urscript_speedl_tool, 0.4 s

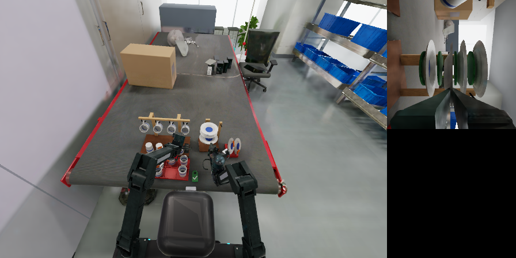R 141 782 617, -9 -1 100, 0 -100 -1, 3. L -69 843 635, 3 74 67, -100 0 5, 64. Camera 930, 2 72 69, 100 -3 0

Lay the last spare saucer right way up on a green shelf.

speedl(in_tool([0.000, -0.008, 0.060, 0.00, 0.00, 0.00]), a=5) # right
rq_move(255) # right
speedl(in_tool([0.000, 0.000, 0.000, 0.00, 0.00, 0.00]), a=5) # left
rq_move(70) # left
